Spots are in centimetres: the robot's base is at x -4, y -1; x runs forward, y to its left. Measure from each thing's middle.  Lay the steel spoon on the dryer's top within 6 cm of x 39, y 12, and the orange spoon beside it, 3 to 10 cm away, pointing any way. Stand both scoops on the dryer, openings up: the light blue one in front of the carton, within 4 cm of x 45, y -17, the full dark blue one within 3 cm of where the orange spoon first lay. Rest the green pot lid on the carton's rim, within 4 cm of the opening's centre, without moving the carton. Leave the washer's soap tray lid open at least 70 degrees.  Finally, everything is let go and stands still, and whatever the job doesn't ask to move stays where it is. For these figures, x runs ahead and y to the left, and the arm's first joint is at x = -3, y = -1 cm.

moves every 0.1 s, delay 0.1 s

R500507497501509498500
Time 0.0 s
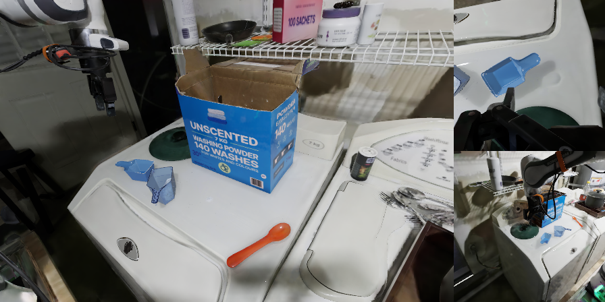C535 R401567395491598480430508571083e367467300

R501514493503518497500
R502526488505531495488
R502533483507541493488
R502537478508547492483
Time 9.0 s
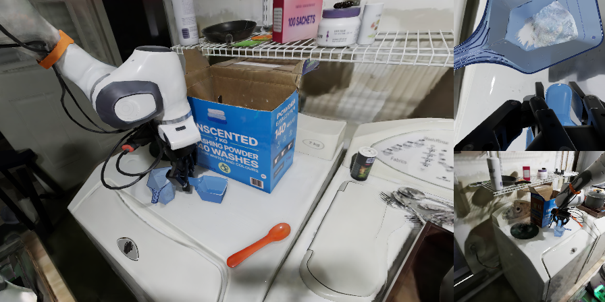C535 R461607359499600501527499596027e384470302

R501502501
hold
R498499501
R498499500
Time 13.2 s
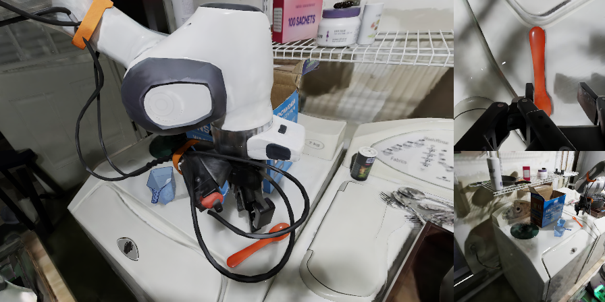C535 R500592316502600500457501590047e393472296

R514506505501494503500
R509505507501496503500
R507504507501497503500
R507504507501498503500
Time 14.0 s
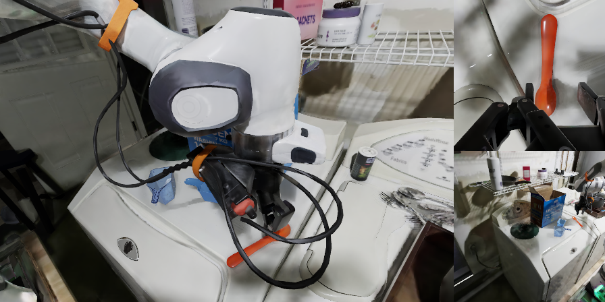C535 R504594316499600500451499587047e399474298

hold
R499498499
R498498499
R498498499
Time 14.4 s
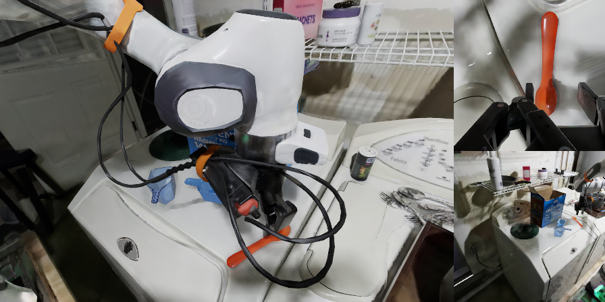C535 R505594316498600500451499587047e400475298

R498499499
R498499499
R498498500
R498498500
R498498500
R498499500
R498499500
R498499499
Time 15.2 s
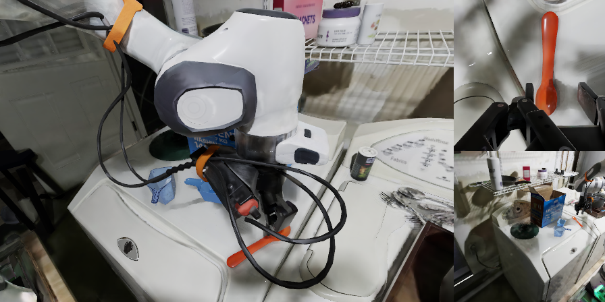C535 R505594316499600500451499587047e400475298

R497500499
R497500499
R497501499
R498501500
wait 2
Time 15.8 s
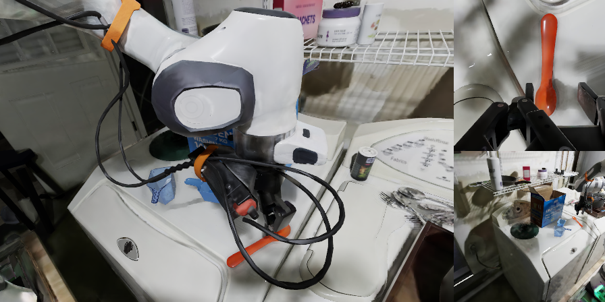C535 R504594316498600500451499587047e399475298

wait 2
R500516500
R500533500
R501544500500501499500
R504551501
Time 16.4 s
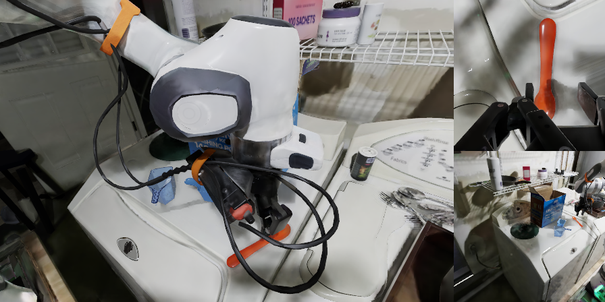C535 R503597316498600500451499587047e400475298

R507545501
R509537501
R510525501
R510517501
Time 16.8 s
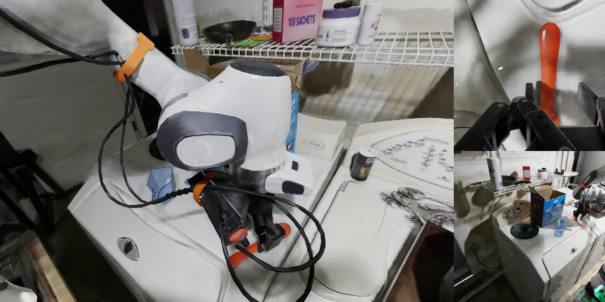C535 R501608316497600500452499588047e404477300

R510513501
R510512501
R509513501
R509514501
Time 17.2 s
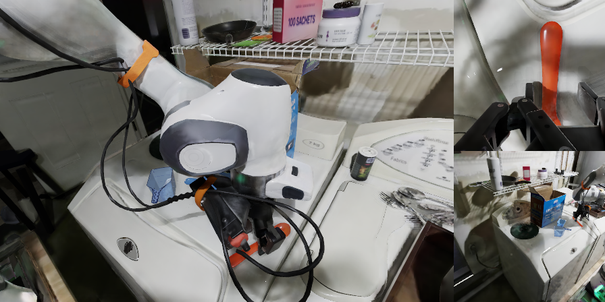C535 R502610316497600500452499588047e406478301

R509515500
R509515500
R509513500
R509511501
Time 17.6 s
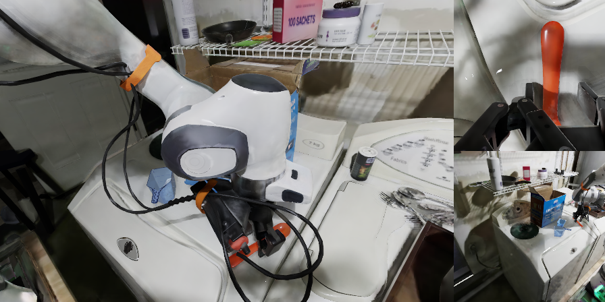C535 R502612316497600500452499588047e407479301

R509509501501500498460
R509508501501500498460
R509508501501500498460
R509508500500499498465
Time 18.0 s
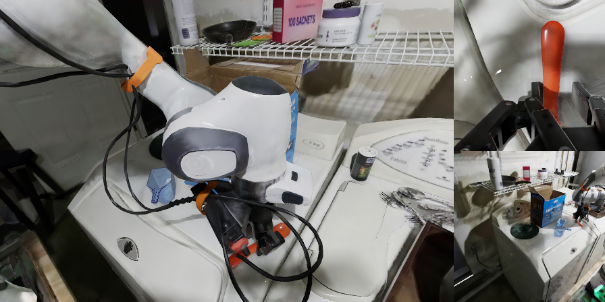C535 R502613316497600500452498588031e407479301

R507507500500499498474
R505507501500499499482
R504507501500500500482
R504507501500500500482
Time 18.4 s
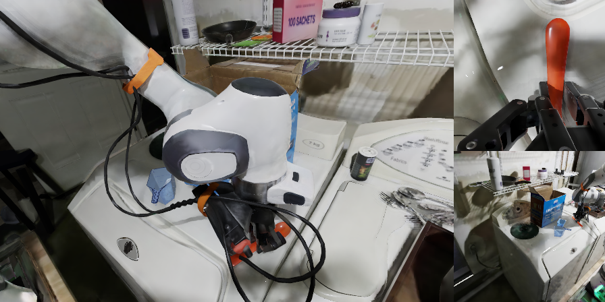C535 R503613316499600501452499588018e407479301

R504507501
R504507501
R504507501
R504507501
R504507501
R504507501
R504507501
R504507501
R504507501
R504507501
R504507501
R504507501
R504491501
R504475501
R497450507
R488427512
R466426527499509501490
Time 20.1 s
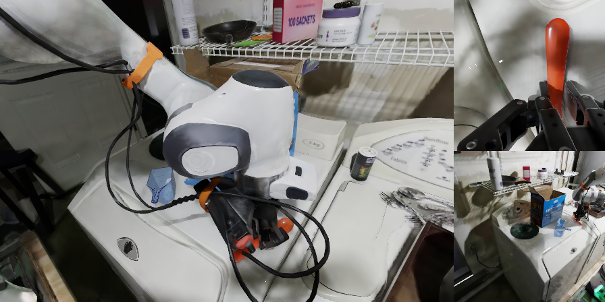C535 R504608317500600502451498587018e405478300

R447434540498518501490
R430457551498523501490
R420478555497524502490
R416490553497524502490
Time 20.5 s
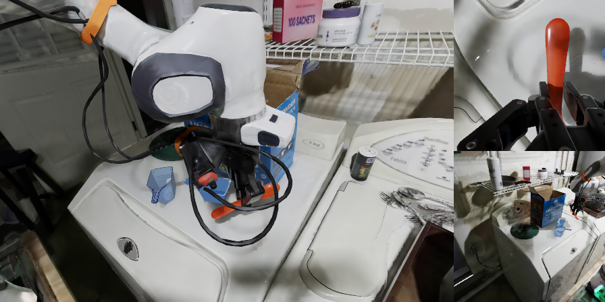C535 R494592331500600503465497594018e392472298

R418495551497524502490
R421494549497525500490
R424493549497525499490
R426493549497525498490
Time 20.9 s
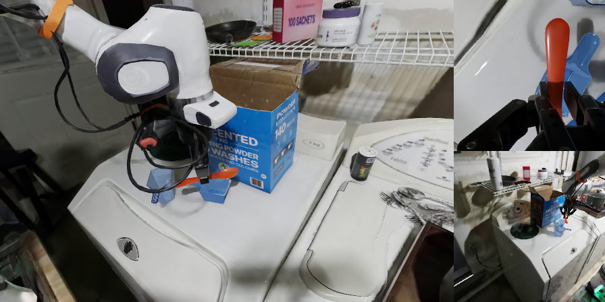C535 R471592351498600503487497599018e381468298

R428493549498525498490
R430494549498525498490
R431494550498525498490
R431494552499525498490
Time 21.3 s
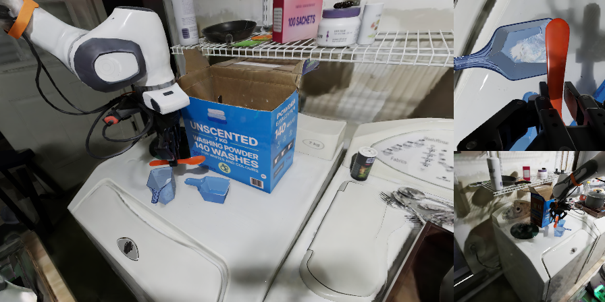C535 R450591368498600501510499599018e373467298

R431495553499526498490
R431495554500526499490
R432495555500526499490
R434499556500527499490
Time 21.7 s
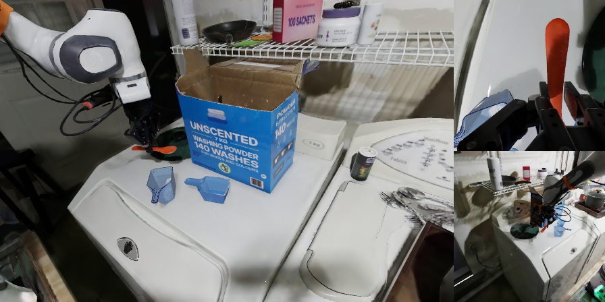C535 R429591386499600501533500595018e370467300

R436503558500528500490
R446526554500524500490
R456546548499520501490
R475557533498513500490
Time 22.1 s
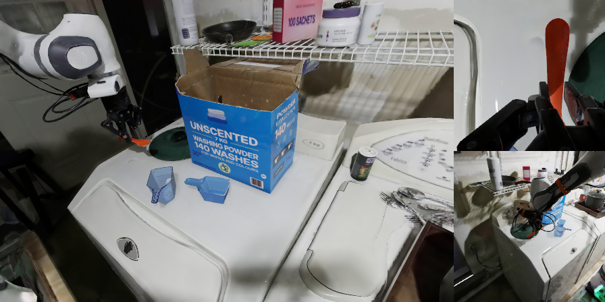C535 R408593401500600502554498584018e369468304

R488560522498508501490
R499549514499505501490
R503536509499503500490
R505520507499503499490
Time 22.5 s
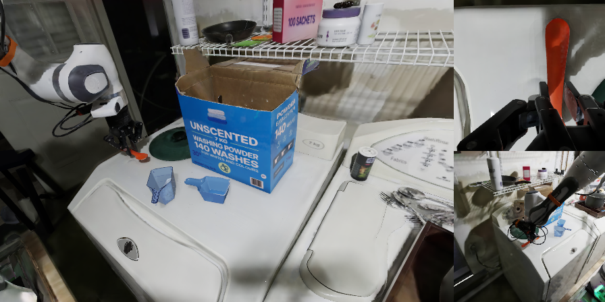C535 R402609407499600502560499580018e378472315

R506508506499502498490
R506500505499502498490
R505500504499502498490
R505500503499502498490
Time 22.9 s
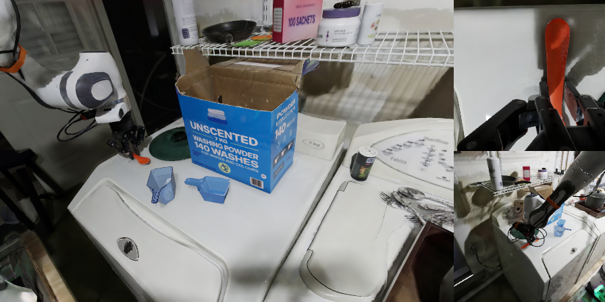C535 R402613407498600502560500580018e381473318

R505500503499502498490
R504500502
R502500502
hold
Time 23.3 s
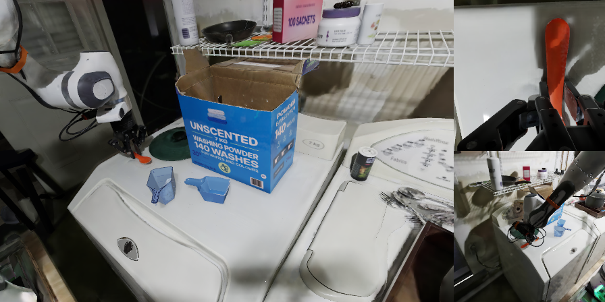C535 R404613408500600502561499579018e381473318

hold
R499500498
R499500497
R499500497
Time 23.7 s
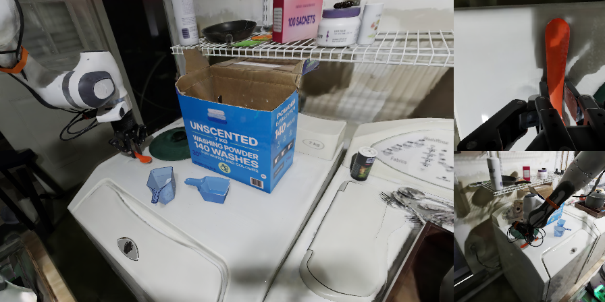C535 R404613409500600502562499579018e381474319

R499500497
R499500497
R499500497
R500500498
R500500498
hold
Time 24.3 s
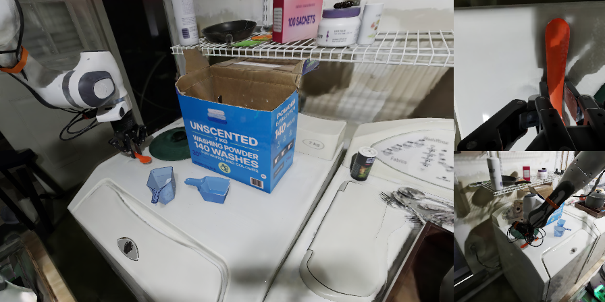C535 R404613409500600501562499579018e381474319

hold
R500500499500500500519
R500500499500500500519
R500500499500500500519
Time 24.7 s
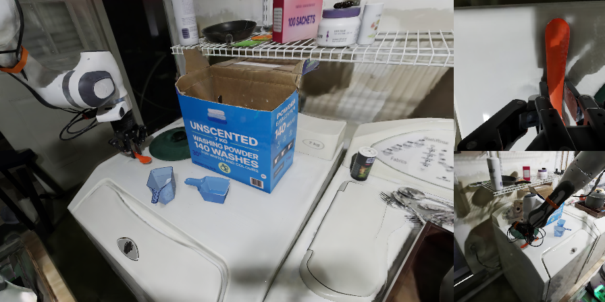C535 R404613408500600501562499579022e381474319

R500500500500500500512
hold
hold
hold
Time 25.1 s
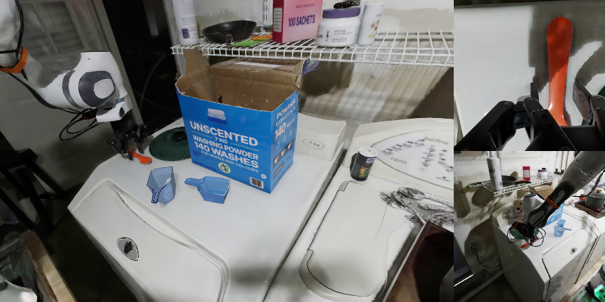C535 R404613408500600500562500579038e381473318

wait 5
R500484501
R501469500
R507447489500502500500
R512429477500505500500
R523434455501513500500
R532446437501520500500
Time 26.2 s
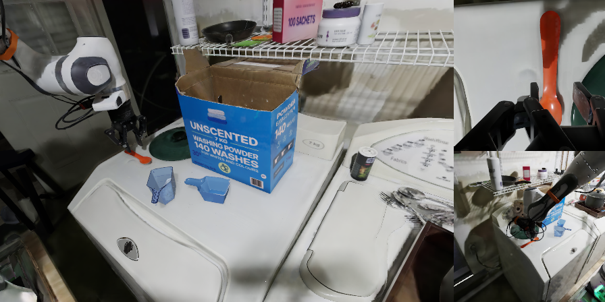C535 R406601406500600500565500576038e376471312

R539466420501524500500
R540482412500525500500
R539489411501526500505
R537491413501527500505
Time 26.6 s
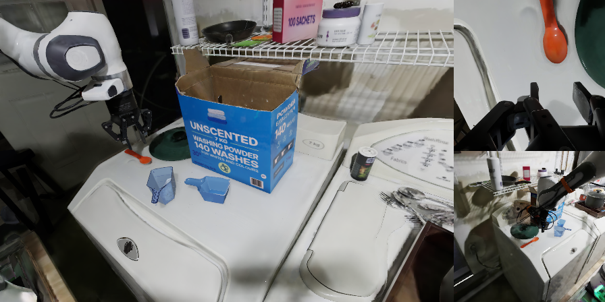C535 R420591387501600500581499559038e366467298

R536491415501527500506
R536490416501528500500
R535490419502528501500
R534490421502528500500
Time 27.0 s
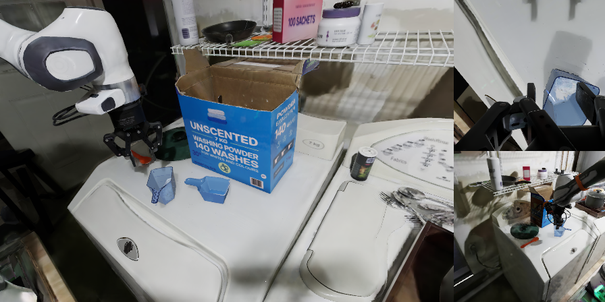C535 R434589363501600499594499535044e359467289

R527491435501523500500
R520493448501518500500
R509495468500511500500
R501497482500506500500
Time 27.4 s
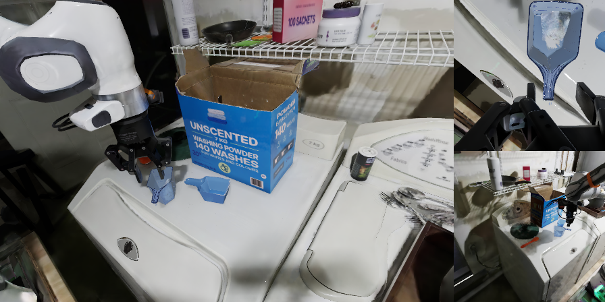C535 R444587344500600501599500513044e354467286

R497498491499503500500
R495498494
R496498494
R496498494
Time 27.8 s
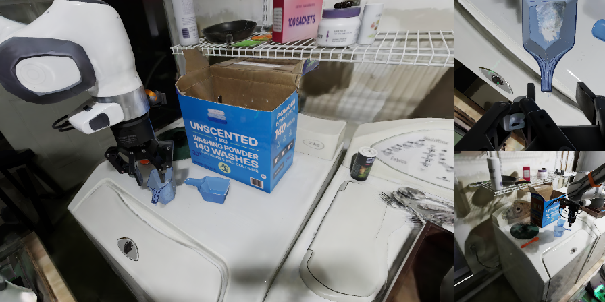C535 R444587342500600501599500510044e354467285

R497498495
R497498496
R499499497
hold
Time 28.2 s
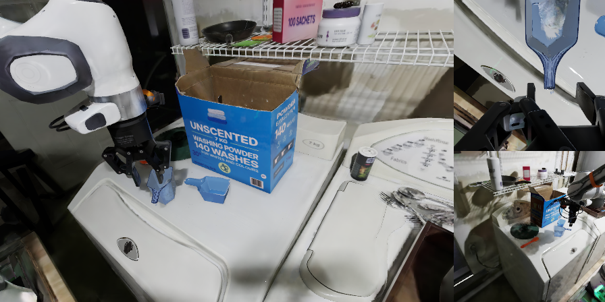C535 R443586341500600500600500509044e352467285

hold
hold
hold
hold
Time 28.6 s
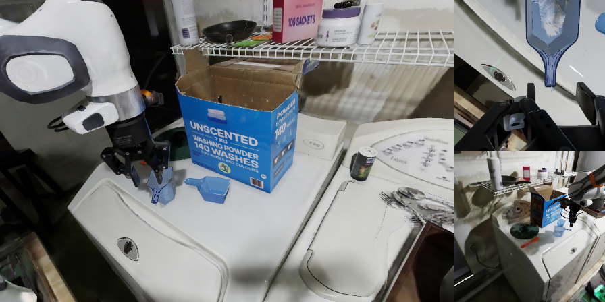C535 R443586341500600500600500509044e352467284

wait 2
R501515501
R501529501
R502539502
R504543503
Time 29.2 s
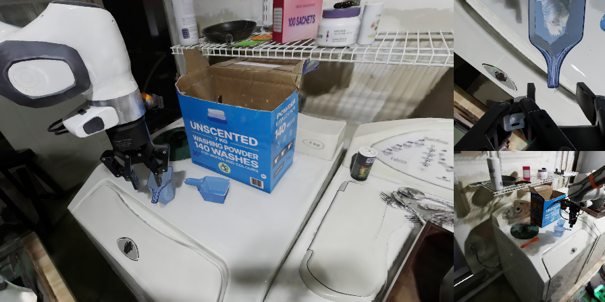C535 R442589340500600500600500509044e353467285

R505539504
R506534504
R506523504
R506514504
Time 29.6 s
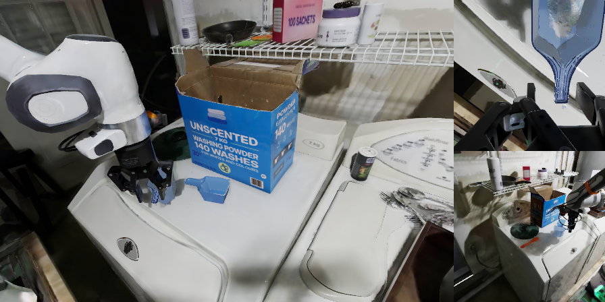C535 R442599340499600499600501510044e359466289

R506507504
R506504504
R506503504501501497460
R505503503501501498460
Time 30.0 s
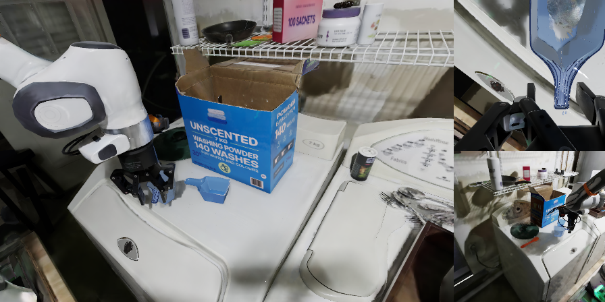C535 R443601340499600500600501509043e361466290

R503503501501501499460
R501503500500500500468
R500502500500500500477
R500501500500500500479
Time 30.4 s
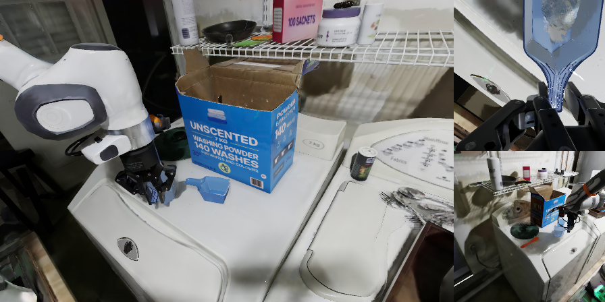C535 R444601341501600500600499509021e362466290

R499501500500500500479
R499501500500500500479
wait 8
R502485496
R504470493
R521470470500497500490
R538471449500495501490
R554477434500492501490
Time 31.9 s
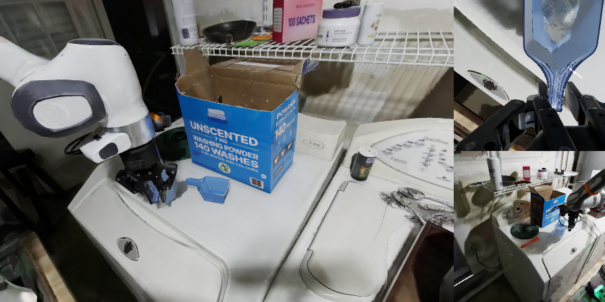C535 R447599338502600500600498509021e361466289

R564483430500491502490
R571488438500490503490
R577492447500490504490
R585495457499490504490
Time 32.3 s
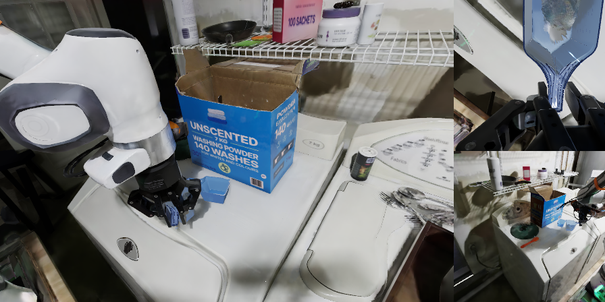C535 R464595318504600501599495515021e366466288

R591497463499490504490
R595498471499490505490
R597498478499490505490
R580507488500492505490
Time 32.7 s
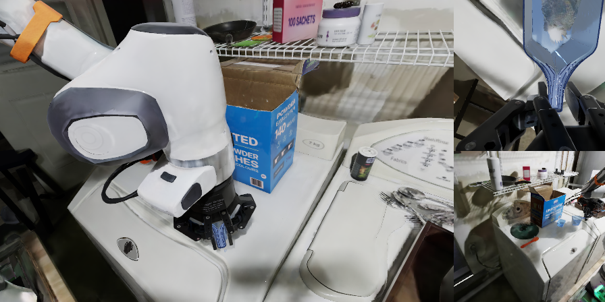C535 R489595305505600500597495523021e384469291

R562515496501494505490
R537520501501495504490
R520519503502496504490
R511508503502497503490
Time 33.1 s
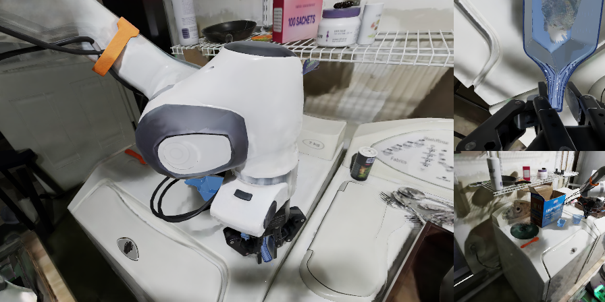C535 R506601302503600498596498527021e400475295

R504503504503498503490
R502503505502498503490
R502503505502498503490
R502503505502498503490
R502503505502498503490
R502503505502499503490
R502503505502499503490
R502503505502499503519
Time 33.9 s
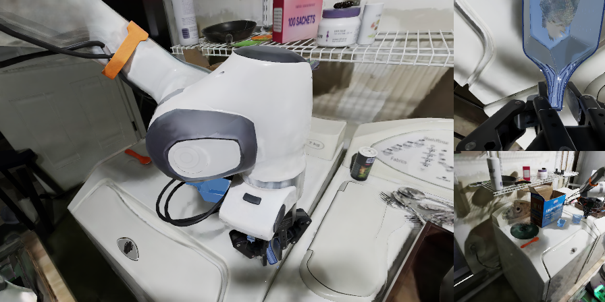C535 R507601302503600499596498528021e403476296

R502503505502499503519
R502503505502499503519
R503500505502499502512
R504494504502498501500
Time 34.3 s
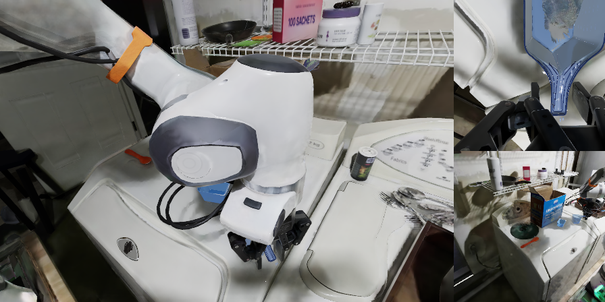C535 R507604302501600499596499528038e404477296

R503491503
R500491501
R498493499
R497496499
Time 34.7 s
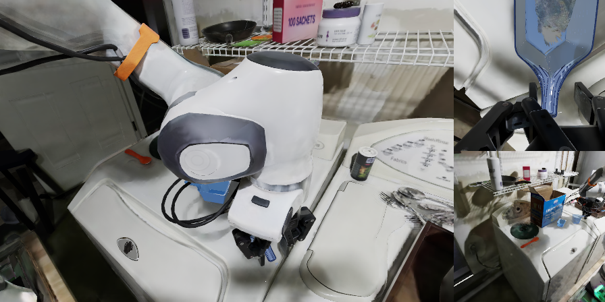C535 R508603303501600500596499529040e405477296

R496497499
R496498499
R496498500
R497481499
R498464499
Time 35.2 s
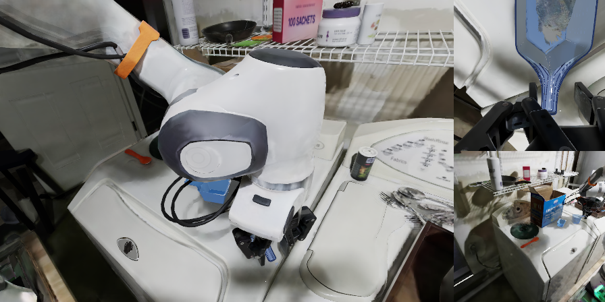C535 R508602303500600500596500530040e404477296

R502466498498483500500
R507475496496466500500
R512492495493453500506
R516507495491448501506
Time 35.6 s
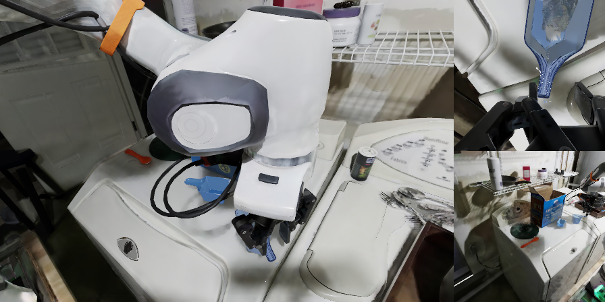C535 R509593303500600500588500547040e401475295

R521515498490445501508
R526519500490444501500
R532521503491444501506
R536522504491443500500
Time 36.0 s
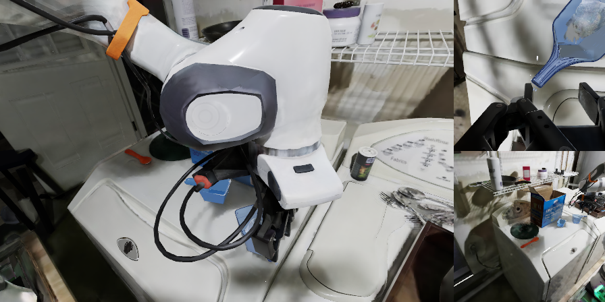C535 R511594303501600493550506586049e403476296

R540521505492443499506
R541521507492443499500
R542520509492443498506
R543519511493443498500
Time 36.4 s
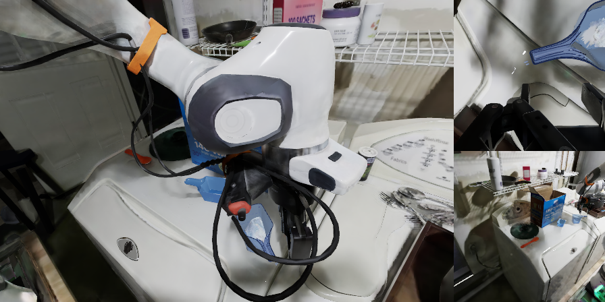C535 R518598305504599487495513599055e409480298

R544519514493443498506
R545519515493443498500
R541518514494451498500
R537517513495460498500
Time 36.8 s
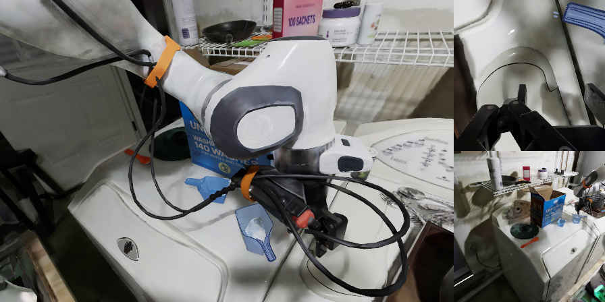C535 R526601309511598485442518580061e414483298

R529513510497474498500
R523510507499485497500
R519508505500492497500
R516507503501496496500
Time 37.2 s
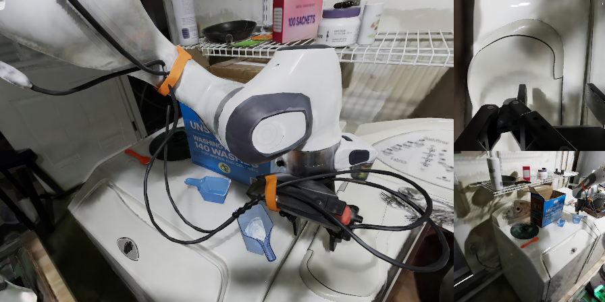C535 R531603311513598485424519562061e417486298

R515506503501497496500
R514507503501498496500
R511507503500498497500
R508506502
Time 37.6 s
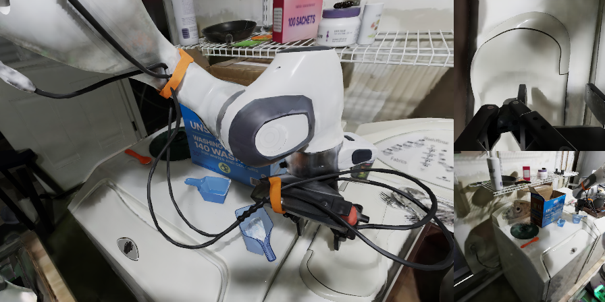C535 R533604311516598486422521560061e418487298

R504503502
R502500501
R500498500
R499497500
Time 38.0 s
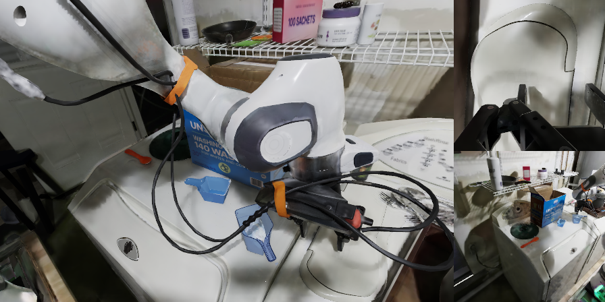C535 R535605312517598486422522558061e420488297

R498498500
R497499500
R497499500
R497499499
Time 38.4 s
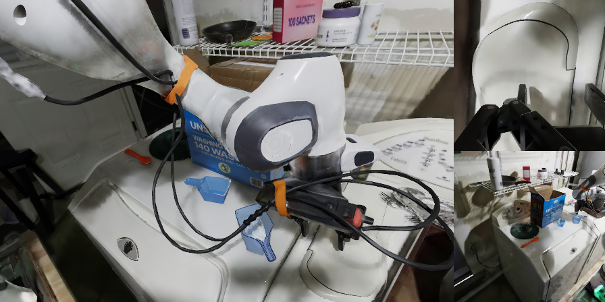C535 R535605312517598486422522559061e420488297

R497499499
R497499499
R497499499
R497499499
R497499499
R497499499
R497499499
R497499499
R497499499
R496504498
R495509498500501501500
R497513498
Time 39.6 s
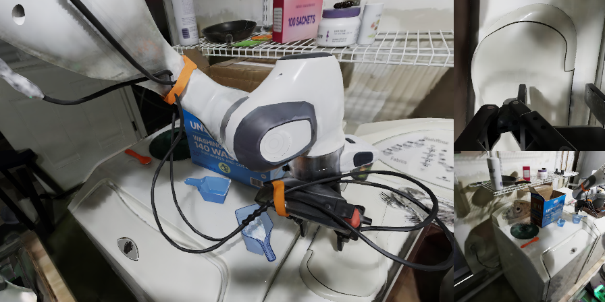C535 R534606312517598486422522559061e420488297

R499515498
R502514499
R505514499
R507514499
